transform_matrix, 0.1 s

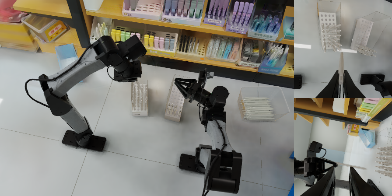R 234 -105 281, 39 92 7, 19 -1 -98, 23. L 194 69 308, 31 -21 -93, 16 -95 27, 8. Camera -379 -109 1100, 52 12 -84, 21 -98 0
right matrix: 0.901 0.194 0.389 0.234 -0.394 -0.010 0.919 -0.105 0.183 -0.981 0.067 0.281; gripper: 0.023
left matrix: 0.935 0.163 0.314 0.194 0.235 -0.949 -0.209 0.069 0.264 0.270 -0.926 0.308; gripper: 0.008

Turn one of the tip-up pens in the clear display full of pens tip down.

right matrix: 0.901 0.193 0.389 0.234 -0.394 -0.010 0.919 -0.105 0.181 -0.981 0.067 0.281; gripper: 0.024
left matrix: 0.923 0.225 0.311 0.190 0.263 -0.961 -0.085 0.079 0.280 0.160 -0.947 0.289; gripper: 0.000
